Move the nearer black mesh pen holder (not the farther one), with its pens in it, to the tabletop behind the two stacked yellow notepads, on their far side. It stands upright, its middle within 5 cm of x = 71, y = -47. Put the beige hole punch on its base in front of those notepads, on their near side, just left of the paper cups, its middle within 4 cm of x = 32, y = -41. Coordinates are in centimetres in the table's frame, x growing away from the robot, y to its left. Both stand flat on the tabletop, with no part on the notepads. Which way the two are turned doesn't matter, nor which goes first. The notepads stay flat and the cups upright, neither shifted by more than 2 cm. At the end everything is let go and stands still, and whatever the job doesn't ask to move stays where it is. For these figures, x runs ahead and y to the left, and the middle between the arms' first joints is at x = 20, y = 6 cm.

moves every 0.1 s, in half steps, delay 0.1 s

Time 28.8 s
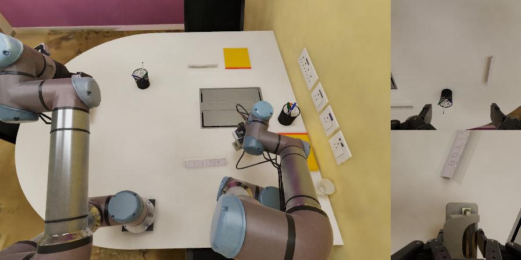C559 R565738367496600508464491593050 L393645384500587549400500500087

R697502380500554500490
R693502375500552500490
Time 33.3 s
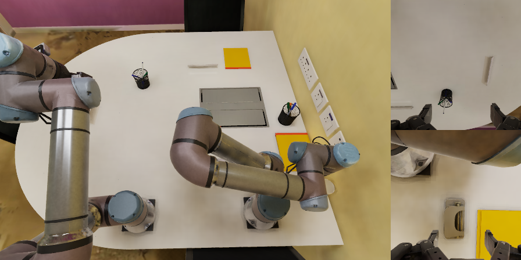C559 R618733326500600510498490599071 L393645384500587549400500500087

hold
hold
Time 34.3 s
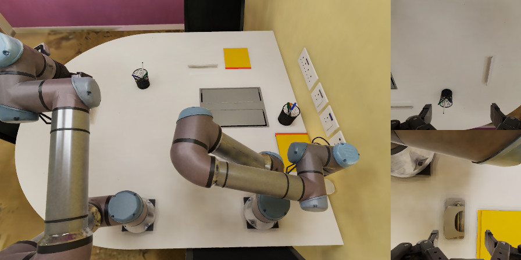C559 R618734326499600510498490599071 L393645384500587549400500500087

hold
hold
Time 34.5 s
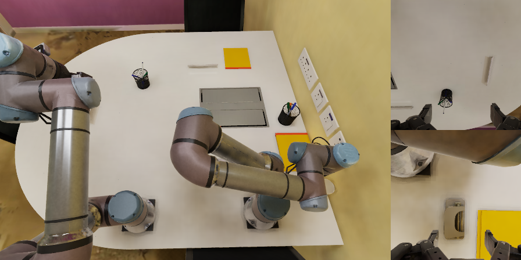C559 R618734326499600510498490599071 L393645384500587549400500500087

hold
hold
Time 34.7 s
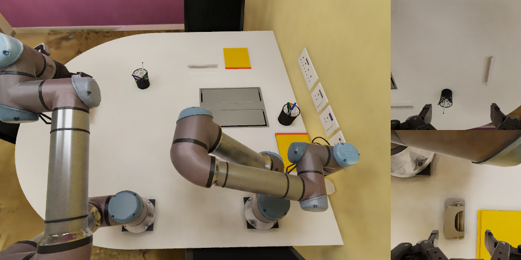C559 R618734326499600510498490599071 L393645384500587549400500500087

done
